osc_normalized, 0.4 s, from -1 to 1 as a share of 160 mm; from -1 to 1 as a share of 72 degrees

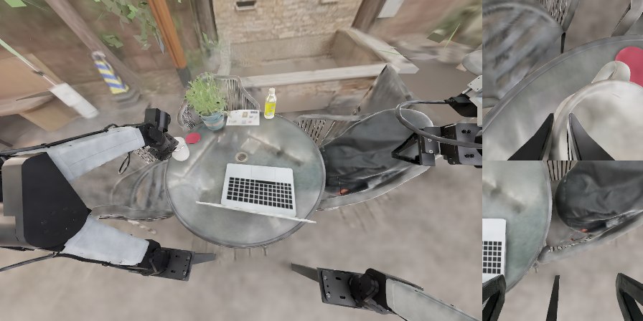R 271 -354 317, 46 0 -89, 0 -100 0, 98. L 402 406 113, 38 39 -84, 86 -49 17, 13. Camera 59 3 575, 55 12 -82, 10 -99 -7

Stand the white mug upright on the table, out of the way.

[0.000, 0.000, 0.000, 0.000, 0.000, 0.000, -1.00, -0.001, 0.000, -0.036, -0.003, -0.004, -0.004, 1.00]
